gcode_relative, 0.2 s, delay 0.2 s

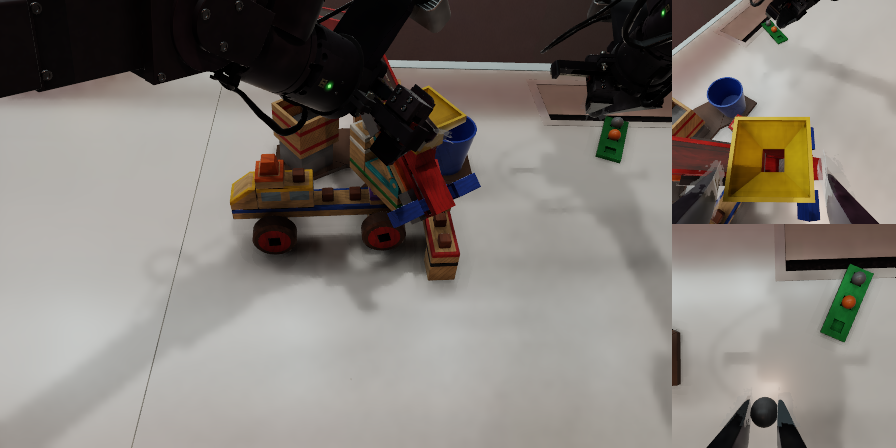R 495 -286 127, 45 1 -89, -3 -100 -3, 16. L 345 -28 225, 42 -67 -62, -85 -53 0, 66. Camera -74 40 533, 68 -2 -74, 0 -100 2

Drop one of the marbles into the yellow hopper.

T1 G91 G1 X-13.5 Y19.8 Z16.9 A0.0 B-1.3 C4.4 S0.0
T2 G91 G1 X-11.8 Y5.7 Z-11.2 A4.2 B-2.9 C1.0 S66.1
